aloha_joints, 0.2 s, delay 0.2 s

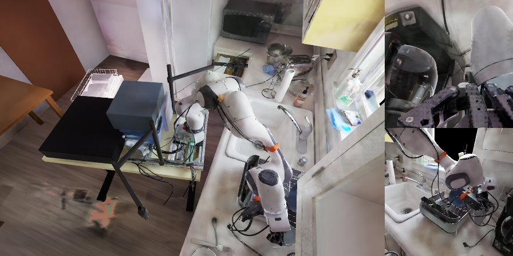R joints -50 26 -6 -103 17 162 -28, 440 -648 184, 35 -43 -84, 66 75 -11, 7. Camera 93 -809 1097, -8 61 -79, 99 13 0
[-0.874, 0.459, -0.102, -1.797, 0.289, 2.834, -0.491, 0.08]

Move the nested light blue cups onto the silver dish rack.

[-0.886, 0.335, -0.098, -1.938, 0.106, 2.853, -0.737, 0.01]
